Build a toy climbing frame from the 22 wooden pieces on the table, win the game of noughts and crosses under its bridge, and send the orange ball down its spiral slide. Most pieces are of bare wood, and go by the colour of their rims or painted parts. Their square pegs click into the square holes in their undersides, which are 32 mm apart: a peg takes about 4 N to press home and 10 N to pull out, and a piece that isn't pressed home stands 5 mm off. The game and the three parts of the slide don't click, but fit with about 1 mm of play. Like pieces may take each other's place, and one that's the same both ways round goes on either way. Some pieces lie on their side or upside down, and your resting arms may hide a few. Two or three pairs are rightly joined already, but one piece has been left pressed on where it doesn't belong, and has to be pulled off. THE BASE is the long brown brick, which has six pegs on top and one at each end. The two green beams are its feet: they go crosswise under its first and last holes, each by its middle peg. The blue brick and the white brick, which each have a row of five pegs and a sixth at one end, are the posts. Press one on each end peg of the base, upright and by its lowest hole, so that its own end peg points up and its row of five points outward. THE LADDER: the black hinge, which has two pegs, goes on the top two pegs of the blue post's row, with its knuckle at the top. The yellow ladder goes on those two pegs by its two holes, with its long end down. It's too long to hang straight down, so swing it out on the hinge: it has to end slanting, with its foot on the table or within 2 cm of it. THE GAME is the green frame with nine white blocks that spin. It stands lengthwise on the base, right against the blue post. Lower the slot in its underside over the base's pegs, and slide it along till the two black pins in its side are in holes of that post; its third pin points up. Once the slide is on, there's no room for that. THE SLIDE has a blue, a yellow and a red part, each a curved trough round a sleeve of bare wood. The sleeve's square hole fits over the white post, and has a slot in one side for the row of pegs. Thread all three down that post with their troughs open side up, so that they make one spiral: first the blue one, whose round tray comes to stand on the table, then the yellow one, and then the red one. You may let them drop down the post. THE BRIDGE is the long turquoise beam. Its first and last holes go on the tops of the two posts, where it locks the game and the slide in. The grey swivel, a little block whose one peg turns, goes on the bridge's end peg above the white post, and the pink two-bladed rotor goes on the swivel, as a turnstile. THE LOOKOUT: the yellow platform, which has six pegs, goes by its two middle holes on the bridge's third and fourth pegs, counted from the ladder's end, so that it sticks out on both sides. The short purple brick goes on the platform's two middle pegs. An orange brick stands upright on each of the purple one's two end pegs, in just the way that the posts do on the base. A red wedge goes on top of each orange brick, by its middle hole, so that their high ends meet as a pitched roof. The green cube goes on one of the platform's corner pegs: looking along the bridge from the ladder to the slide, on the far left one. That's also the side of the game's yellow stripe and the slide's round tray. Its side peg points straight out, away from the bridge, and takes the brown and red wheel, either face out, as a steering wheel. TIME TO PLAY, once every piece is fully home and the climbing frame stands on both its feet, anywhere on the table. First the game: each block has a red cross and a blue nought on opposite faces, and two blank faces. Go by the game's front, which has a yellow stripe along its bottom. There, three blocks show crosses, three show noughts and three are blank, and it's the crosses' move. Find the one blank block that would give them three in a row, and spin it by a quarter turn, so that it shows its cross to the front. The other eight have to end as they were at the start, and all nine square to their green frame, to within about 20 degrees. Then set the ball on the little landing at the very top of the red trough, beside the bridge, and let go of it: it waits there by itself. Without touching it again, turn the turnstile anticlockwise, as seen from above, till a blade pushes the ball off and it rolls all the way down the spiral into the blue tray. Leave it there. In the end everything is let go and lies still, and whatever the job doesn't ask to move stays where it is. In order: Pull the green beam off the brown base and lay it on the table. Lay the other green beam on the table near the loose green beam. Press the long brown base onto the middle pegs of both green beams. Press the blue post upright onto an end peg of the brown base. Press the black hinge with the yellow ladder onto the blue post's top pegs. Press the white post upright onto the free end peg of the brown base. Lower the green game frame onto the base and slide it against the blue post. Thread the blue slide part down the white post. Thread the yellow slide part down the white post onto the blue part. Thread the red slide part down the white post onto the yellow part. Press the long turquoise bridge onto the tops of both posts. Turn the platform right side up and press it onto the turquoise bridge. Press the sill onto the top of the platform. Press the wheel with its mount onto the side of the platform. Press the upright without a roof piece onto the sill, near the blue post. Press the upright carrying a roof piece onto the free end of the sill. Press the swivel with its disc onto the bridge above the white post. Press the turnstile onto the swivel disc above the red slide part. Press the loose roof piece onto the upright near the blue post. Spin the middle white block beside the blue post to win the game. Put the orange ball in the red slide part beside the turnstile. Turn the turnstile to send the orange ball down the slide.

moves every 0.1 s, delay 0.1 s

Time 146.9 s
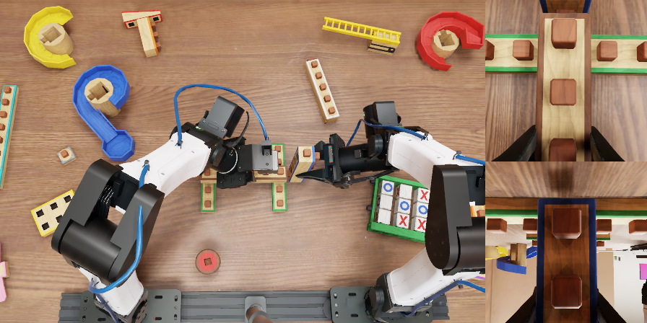C572 R527707312413550499501501400031 L505718312551586499502498400031

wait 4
R490493498499498505490 L510493499500502496490
R481486498500496510490 L520486496500505491490
R478479497500495514490 L528479495501507487490
R475473495500494518490 L536473492501510483490
R476471495501494519490 L538470492500510482490
